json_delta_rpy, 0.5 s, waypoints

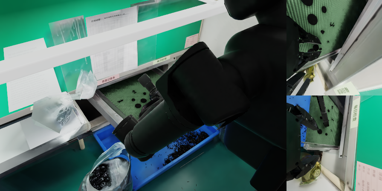R 484 -228 246, 80 13 -59, 16 -99 1, 103. L 532 -96 217, 73 -53 -43, -21 -77 60, 31. Camera -180 503 942, 62 -44 -64, -58 -81 0

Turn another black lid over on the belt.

{"left": {"position": {"x": 0.3, "y": 0.1, "z": 0.2}, "rotation": {"roll": -35.2, "pitch": 47.3, "yaw": 10.4}, "grip": 0.19}}
